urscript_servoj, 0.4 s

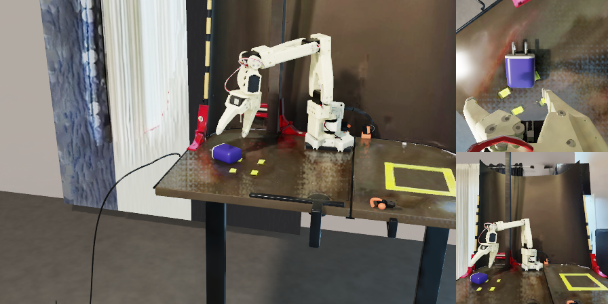R joints 56 5 6 74 30, 125 -181 61, 4 -8 -100, -87 48 -7, 76. Camera 1144 45 414, -91 -22 -36, -24 97 1
servoj([0.9767, 0.0903, 0.1029, 1.2920, 0.5211])
rq_move(88)

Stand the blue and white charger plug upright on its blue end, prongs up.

servoj([1.0108, 0.2171, -0.0380, 1.3476, 0.5443])
